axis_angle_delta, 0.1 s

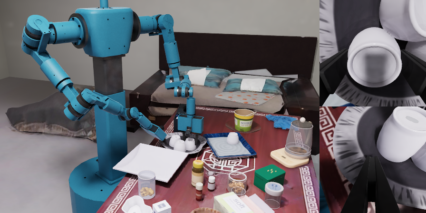R 272 177 47, 5 67 -74, 100 -7 0, 0. L 400 269 49, 2 0 -100, -92 -40 -2, 63. Base. Camera 1496 -1003 875, -68 64 -34, 68 73 0

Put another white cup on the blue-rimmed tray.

right position: 0.0 0.0 0.0; rotation: 0.93 -0.17 -0.32 0.1
left position: 0.0 0.0 0.0; rotation: -0.32 -0.89 0.32 0.1; gripper: 5.2
base: 0.0 0.0 0.0
